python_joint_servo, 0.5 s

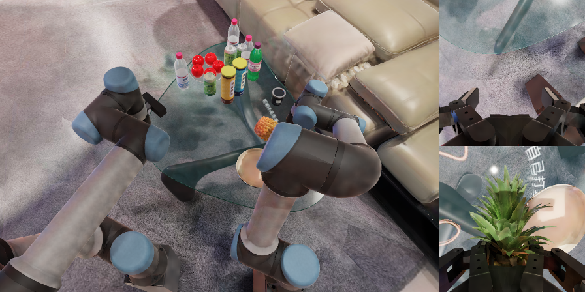R joints -200 -74 108 -113 -80 103, 521 -252 110, -12 22 -97, -81 54 23, 43. L joints -203 -117 116 -89 -90 17, 325 255 319, -1 -1 -100, -65 -76 1, 85. Camera -144 -14 1081, 53 3 -85, 7 -100 1
right.servo_j([-3.490, -1.290, 1.891, -1.974, -1.405, 1.804])
right.gripper.move(0.043)
left.servo_j([-3.550, -2.045, 2.024, -1.547, -1.579, 0.304])
left.gripper.move(0.085)

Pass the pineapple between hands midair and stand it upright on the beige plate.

right.servo_j([-3.608, -1.323, 1.923, -1.696, -1.168, 2.476])
right.gripper.move(0.004)
